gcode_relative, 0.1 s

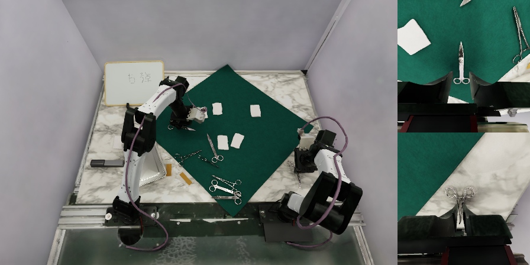R 178 -395 27, 31 -1 -95, -1 -100 1, 15. L 413 114 37, -11 -31 -94, -96 29 2, 47. Camera -154 41 950, 49 -1 -87, -2 -100 0

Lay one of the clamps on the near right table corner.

T1 G91 G1 X0.0 Y0.0 Z0.0 A-0.1 B0.2 C-0.1 S0.0
T2 G91 G1 X0.0 Y0.0 Z0.0 A0.0 B0.0 C0.0 S47.3
